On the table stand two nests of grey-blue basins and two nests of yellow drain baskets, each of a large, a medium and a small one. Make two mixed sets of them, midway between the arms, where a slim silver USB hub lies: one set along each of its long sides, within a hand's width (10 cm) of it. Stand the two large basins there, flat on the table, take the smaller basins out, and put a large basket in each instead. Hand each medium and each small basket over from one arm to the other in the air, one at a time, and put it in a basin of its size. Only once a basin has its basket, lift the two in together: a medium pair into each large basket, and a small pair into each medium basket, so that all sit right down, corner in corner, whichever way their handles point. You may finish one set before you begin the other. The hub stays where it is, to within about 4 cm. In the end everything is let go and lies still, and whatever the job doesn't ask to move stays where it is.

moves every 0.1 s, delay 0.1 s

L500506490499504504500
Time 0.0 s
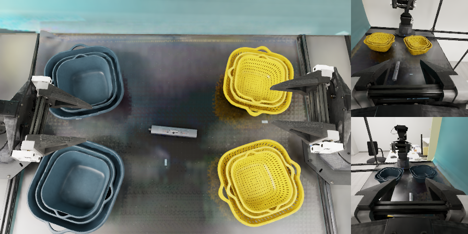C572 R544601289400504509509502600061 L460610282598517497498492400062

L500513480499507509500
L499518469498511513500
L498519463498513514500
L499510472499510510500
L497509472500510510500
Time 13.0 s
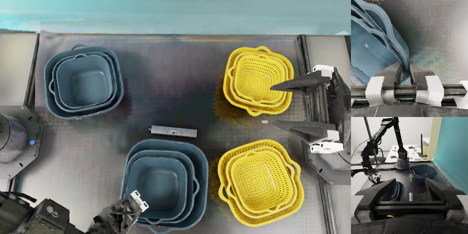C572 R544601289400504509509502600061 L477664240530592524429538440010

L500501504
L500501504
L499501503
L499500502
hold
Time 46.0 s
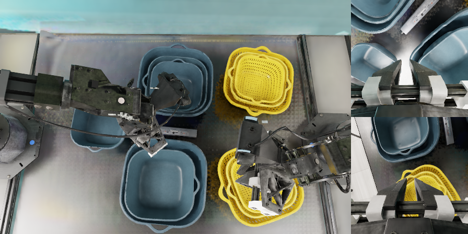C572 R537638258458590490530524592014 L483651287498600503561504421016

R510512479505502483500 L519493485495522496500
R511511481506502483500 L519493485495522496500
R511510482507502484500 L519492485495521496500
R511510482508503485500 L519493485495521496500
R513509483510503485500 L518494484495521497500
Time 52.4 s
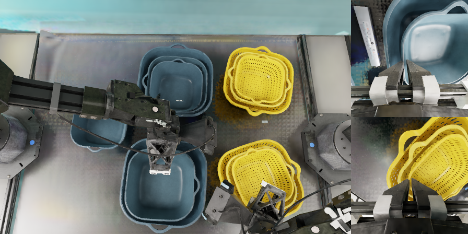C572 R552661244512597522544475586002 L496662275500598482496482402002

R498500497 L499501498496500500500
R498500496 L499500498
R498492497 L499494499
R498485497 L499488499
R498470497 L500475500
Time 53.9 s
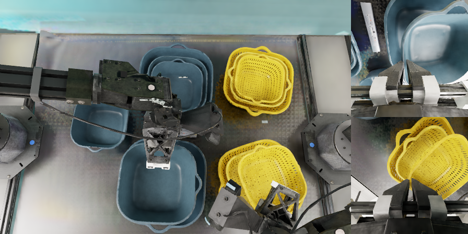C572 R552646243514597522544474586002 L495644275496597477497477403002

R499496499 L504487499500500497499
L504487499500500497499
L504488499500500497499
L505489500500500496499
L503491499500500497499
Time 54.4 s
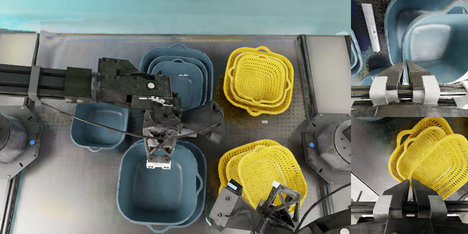C572 R551645243512597521544475586002 L496642275497597477497477403002

L502494499
L501498499
hold
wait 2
L496497499
L492494499
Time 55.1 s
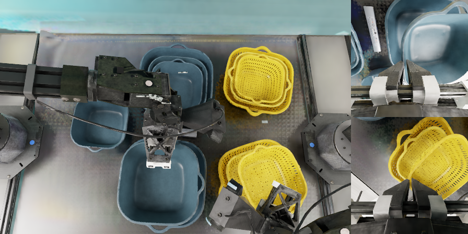C572 R551645243512597521544475586002 L496640275499597477496477403002

L478494496
L464497494
L470501494
L468503493501502502499
L462506492
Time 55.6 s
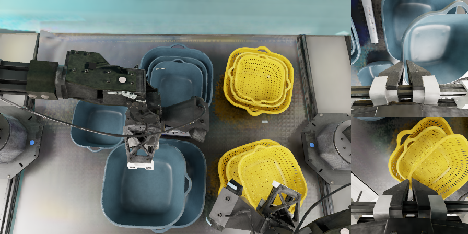C572 R551645243512597521544475586002 L488636274501597478496478403002

L469506493
L467506494
L462508493
L466508494
L464509493
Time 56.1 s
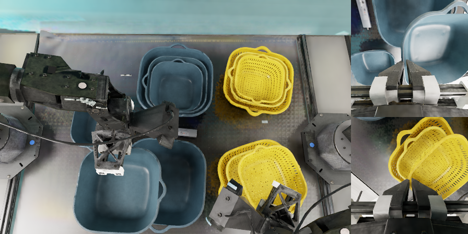C572 R551645243512597521544475586002 L474635272502598478495478403002

L460512493501501503499
L464511494501501503499
L463514493501501503499
L460518494501501504499
L466518495501501504499
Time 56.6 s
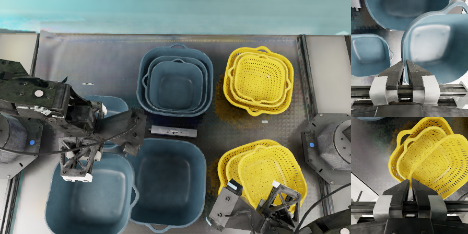C572 R551645243512597521544475586002 L460636269502598479495479402002

L467524495501501504499
L466530495501501503499
L471528496501501504499
L476533496501501504499
L479537497501501504499
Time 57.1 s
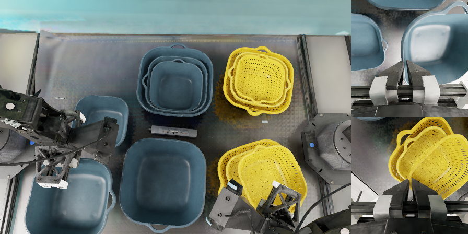C572 R551645243512597521544475586002 L448642267503598479494479402002

L481538498502501504499
L485528498501501504499
L489526499501501504499
L491527500501501505499
L491527500501501505499
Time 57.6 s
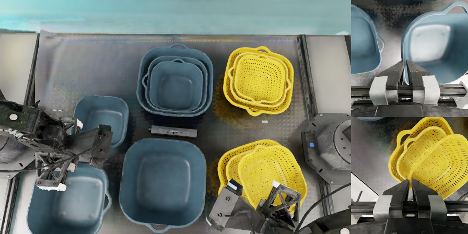C572 R551645243512597521544475586002 L445652266504598480494480402002

L491524500501501505499
L491522500501501505499
L491519500501502505499
L491518500501502505499
L490519501501501505499
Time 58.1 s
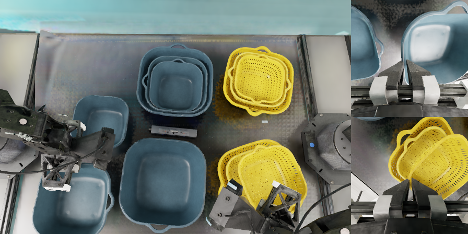C572 R551645243512597521544475586002 L445656266504598480494480402002

L490520501501501505499
L490518501501501505499
L490516500501501505499
L490514500501502506499
L490512500500502506499
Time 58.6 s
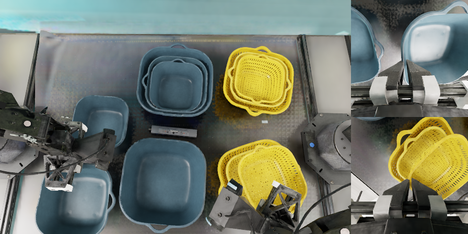C572 R551645243512597521544475586002 L445659266504598480495480402002

L490511500500502505499
L491511501501501505499
L491511501501501505499
L493508501501500504499
L495505501
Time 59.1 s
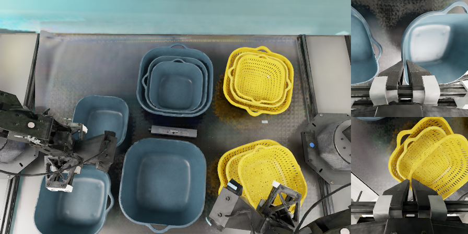C572 R551645243512597521544475586002 L443661266500598480494480402002

L496503501
L498502500
hold
hold
hold
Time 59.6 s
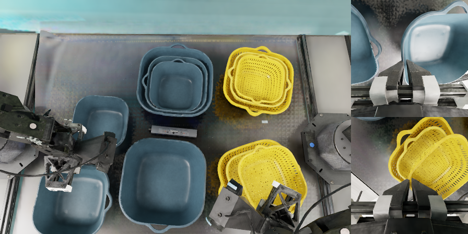C572 R551645243512597521544475586002 L442662266499598481494480402002

hold
R499499500 L500499500500500499515
R498497500 L500499500500500499515
R495495501500499500499 L501499500500500499510
R492494502500498501499
R485493504500497501499 L501492502
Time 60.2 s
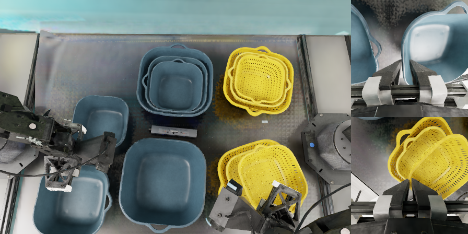C572 R551644243513597522543475587002 L442662266499598481494481402016

R479493506500496501499 L501485503
R474494509500495500499 L502476506
R471496511500494500499 L506469507
R471498511500495500499 L518469512
R473498509500495500499 L528472516499498499500
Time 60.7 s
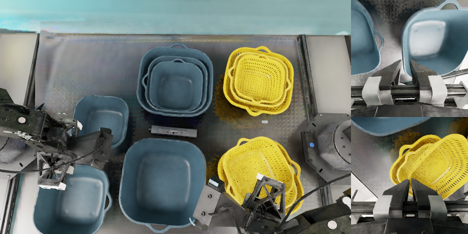C572 R543641247510597522535476590002 L442655267498598481493481402016

R478499507500496500499 L529477516
R478499507500496501499 L531480517
R477499507500496500499 L534481518
R478499507501497500499 L533483517
R478499508501497500499 L534483518499498499500
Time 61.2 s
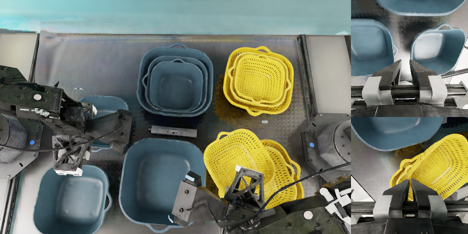C572 R534640250509597522528476593002 L453646274499598480495480402016

R476499508500495501499 L536482519
R479499507500496501499 L531484516
R478499507500496501499 L532484517
R476499508500496500499 L535482518499499499500
R481499507500497500499 L529484516
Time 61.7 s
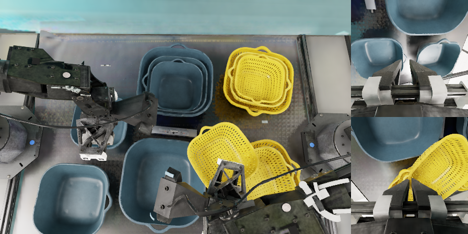C572 R526640253507597523521476595002 L466641280498598479496479402016

R480499508500497500499 L529484517
R477499508500496501499 L533482518499499498500
R481500506500497501499 L526485515
R481500508500497501499 L527485516
R478499508500496500499 L531483517
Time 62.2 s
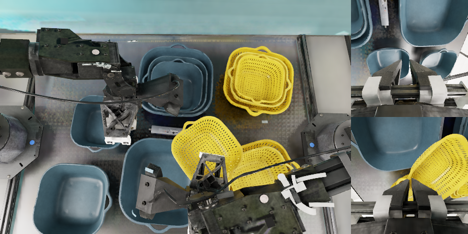C572 R518640256506597523516476596002 L478636287498598478498478402016

R475499509500495501499 L535480519499499498500
R475500510500496501499 L534480520
R477500509500496501499 L534481520
R479500507500497501499 L533482519499499498500
R486500505 L522485513
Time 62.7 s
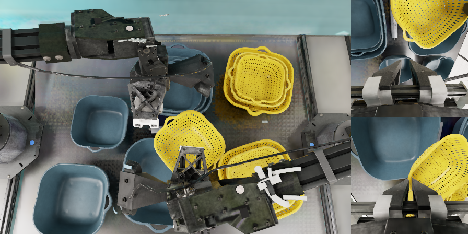C572 R509640260505597523508476597002 L493630294498597477499477403016

R488500504500498501499 L519486512
R489500504 L519486512
R489501504499499501499 L519487511500498497500
R491501503 L516489510500498497500
R492500502499499501499 L515490509
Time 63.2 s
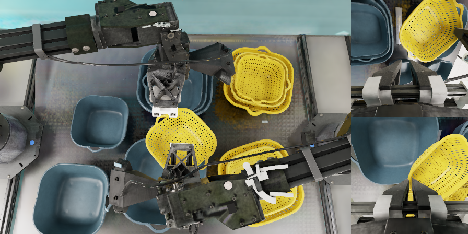C572 R506641261504597523505476597002 L499628297498597477499477403016

R493500501 L513490509
R494500501 L511491508
R495499500 L508490507
R495500501 L506494504
R494500501 L504497503
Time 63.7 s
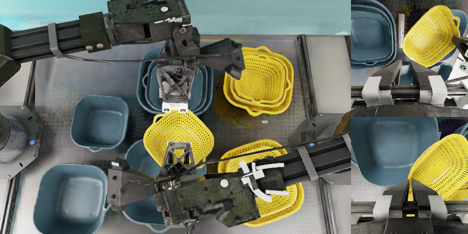C572 R505641262504597523504477597002 L503628299499597477500477403016

R495501501 L503499502
R496501500500499501499 L502498502
R497500500 L501497501
R497500500 L500496501
R498500500 L499496501
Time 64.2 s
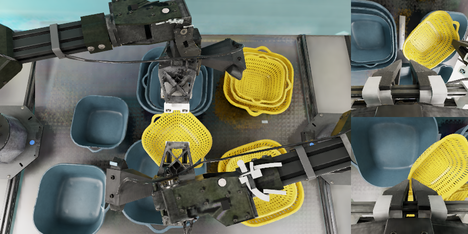C572 R504641262504597523504477597002 L504628299500597477500477403016

R498500500 L499496502
L500495501
L500495502
L500496502
L500496502
L500496502
L500496501
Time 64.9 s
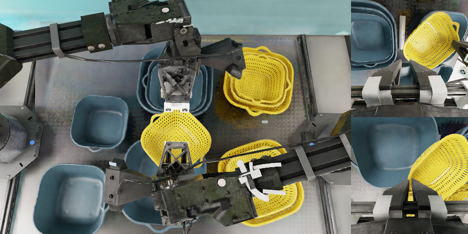C572 R504641262503597523504477597002 L504629300500597476500476403016

L500496500
L500496500
L500498499
hold
hold
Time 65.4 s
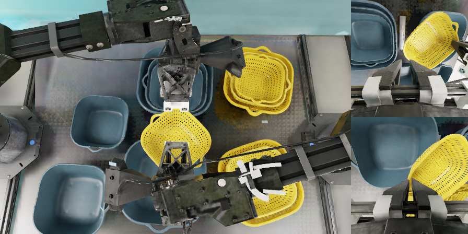C572 R504641262503597523504477597002 L504628300501597476500476403016

hold
L502508497500502499507
L504517495500503499507
L503516495
L501518494
L500520493
L499521493
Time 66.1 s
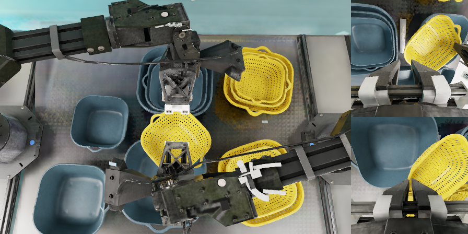C572 R504641262503597523504477597002 L505631299503597477499477403022

L499519494
L499517495
L499516495
L499516495
L499516494
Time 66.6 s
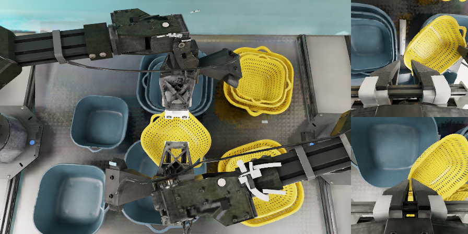C572 R504641262503597523504477597002 L505636298503597477499477403022

L499516494
L499513495
L498511495
L498510496
L498509496
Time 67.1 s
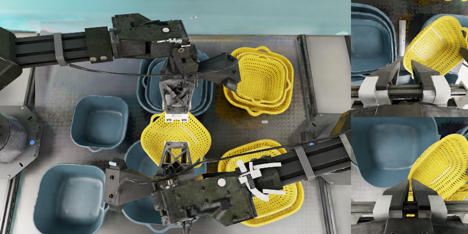C572 R504641262503597523504477597002 L505638298503597477499477403022

L499508496
L499508496
L499508497
L499506499
L500503500
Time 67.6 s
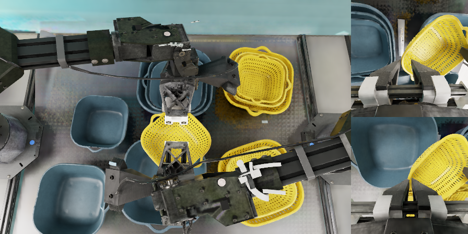C572 R504641262503597523504477597002 L505639297502597477498477403022

hold
hold
hold
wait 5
L500500500500500499478
L500500500500500499478
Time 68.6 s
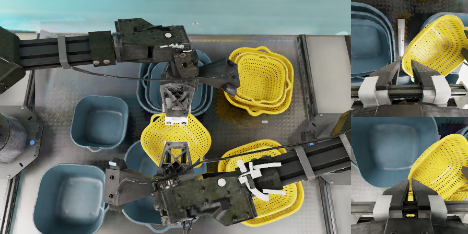C572 R504641262503597523504477597002 L505640297501597477498477403016

L500500500500500500491
hold
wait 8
R500500500500500500519
R500501500500500500519
R500500500500500500513
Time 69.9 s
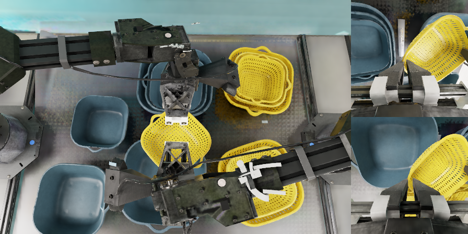C572 R504641262503597523504477597013 L505640297501597476498476403002

hold
hold
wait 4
R500493498
R500486497
R500478494
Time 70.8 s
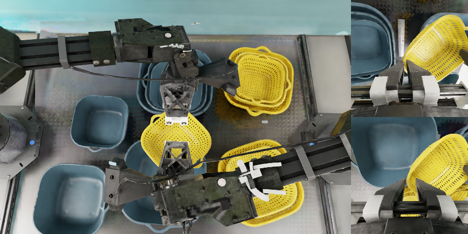C572 R504640262503597523504477597020 L505640297502597476498476403002

R500472492
R509479495497497500500 L498498501500502500499
R516487498495496500500 L496496502500503500499
R523492502494495501500 L488495504500508500499
R526495506494495502500 L481494507500512499499
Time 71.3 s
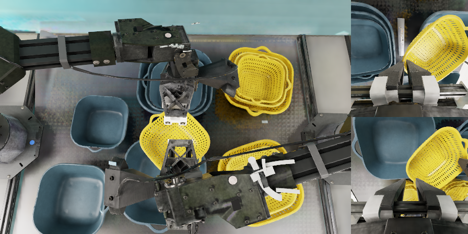C572 R507634261504598520501480598020 L504640297500597476495476403002

R529497509493495501500 L473496509500514500499
R530499510493496501500 L470497512500514500499
R532501511492495500500 L468500514500514501499
R533503511492495500500 L468501513500515501499
R535504511491495500500 L468502512500515501499
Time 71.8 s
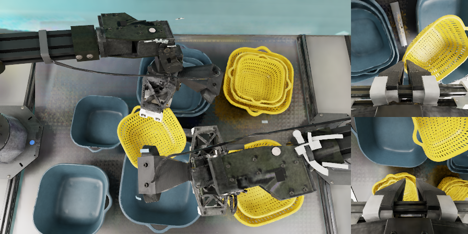C572 R519634265502599511493489599020 L494640299495597477472477407002

R537506512491494500500 L467503512500515501499
R538507513491494499500 L468503511500515500499
R539509513491494499500 L468504511500515500499
R527507507493496499500 L478503508500509501499
R527510507493496499500 L478504508500508501499
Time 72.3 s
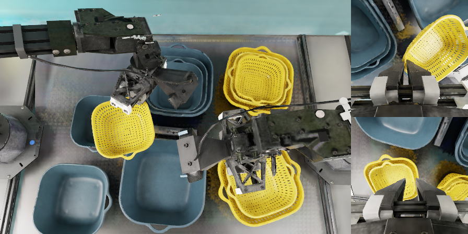C572 R534636271502600498484502599020 L481641303489597479450477417002

R531514507492495498500 L475505508500511501499
R526513507493496498500 L479505508500509501499
R524516507493497498500 L479505507500509501499
R525521505493496498500 L478506507499509501499
R524521506493496498500 L479505507500509501499
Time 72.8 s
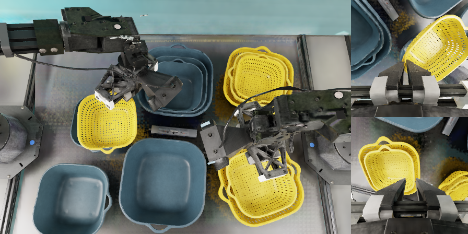C572 R545640274504599489476512596020 L473643305486597482437477426002

R516515503495498498500 L485504506500505501499
R510515500495498497500 L487505504500504501499
R507517498495497497500 L487506504499504501499
R507518499496498498500 L488506504499504501499
R507518500496499497500 L489505504499503502499
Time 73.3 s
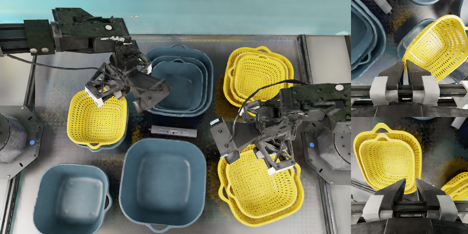C572 R550646276505598483471518594020 L469645307485597483430477432002

R506516499496499497500 L490505503
R505514498497499497500 L491504502500501501499
R504513497498499497500 L492504502500502501499
R503514497499500497500 L493504502
R503515497499500497500 L492505502499502501499
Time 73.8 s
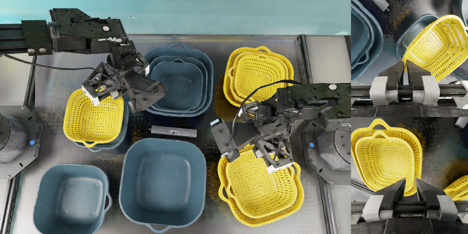C572 R551650276505598480470520593020 L467646307484597484428477434002

R503514497 L493505502
R504511498498500497500 L493504502
R504508497498500497500 L494503501
R504507497 L494503501
R504506497 L495502500
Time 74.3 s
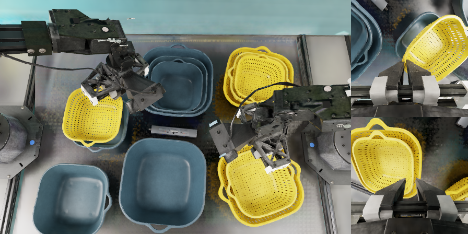C572 R551652276506598480470521593020 L466647308484597484427477436002

R504507498 L495502501
R504507498 L496502501
R503505498 L497501500
R502503499
hold
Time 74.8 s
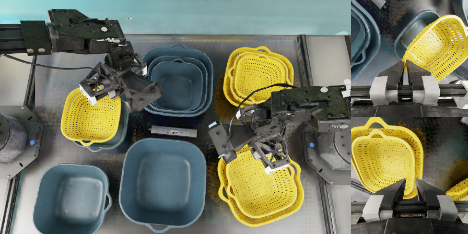C572 R552653276508597479471522593020 L465647308483597484427477436002

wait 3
R502502500501500500500 L501508500500501501499
R504505501 L502516500
R502509501 L502525500
R501511500 L502529500500502502499
R500509500 L502524500
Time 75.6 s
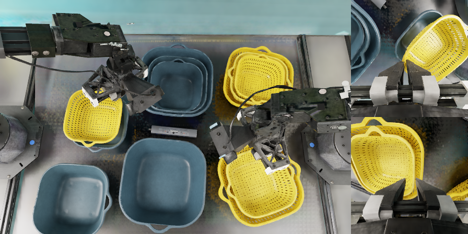C572 R553655276508597479471522593020 L466652308483597484427477436002

R499509500 L501521499
R499508500 L500518499
R499508499 L500517499
R500505499 L500513499
R500505497 L499510499
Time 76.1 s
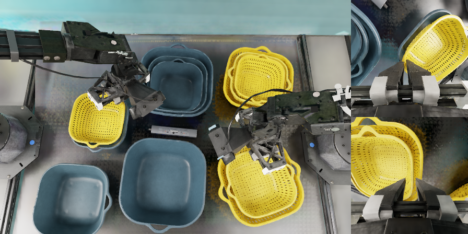C572 R553659276508598480471522593020 L466658309483597484426477437002

R501506496 L499509499
R501507495 L500509499
R501507494 L500508499
R501507494 L499508499
R501504495 L499507499
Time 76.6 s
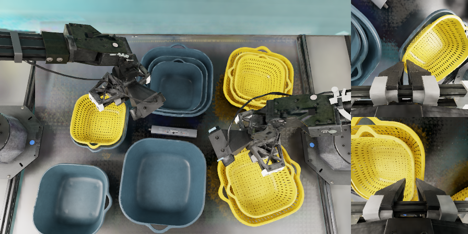C572 R553662275508598479471522593020 L466660309483597484426477437002

R500502497 L499506499
R500501498 L499505499
R500501498 L499505499
R500501498 L500503499
R500501498 L500502499
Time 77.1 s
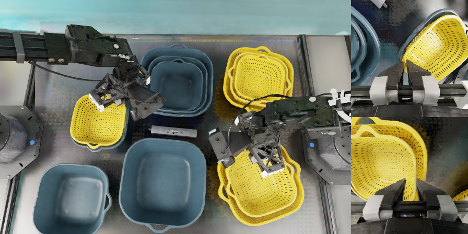C572 R554662275508598479471522593020 L466661309482597484426476437002

hold
hold
hold
R500500502501500501480 L500500498500500500514
R499501503500500501480 L498500498500500500513
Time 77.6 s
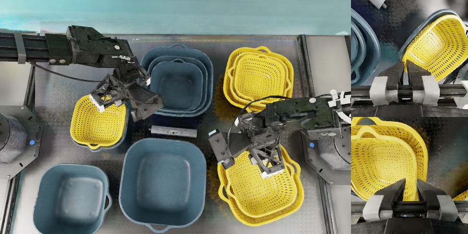C572 R554663274508598480471522593008 L466662308481597484426476437005

R499501504500500500493 L498500498500500500509
R499501504 L499499499
R498501504 L500496500
R499500504 L501493500
R498494503 L503488501
